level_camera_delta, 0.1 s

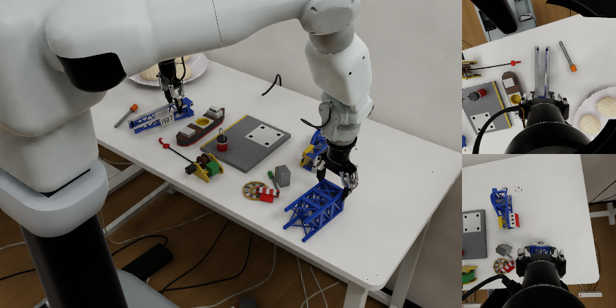R 248 871 977, 4 99 15, 69 8 -72, 69. L -172 878 1370, 9 99 7, -59 0 81, 49. Camera 919, 0 61 79, 100 0 0

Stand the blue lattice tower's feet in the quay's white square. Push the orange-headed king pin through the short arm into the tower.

R500500500500500500459 L500500500500500500462
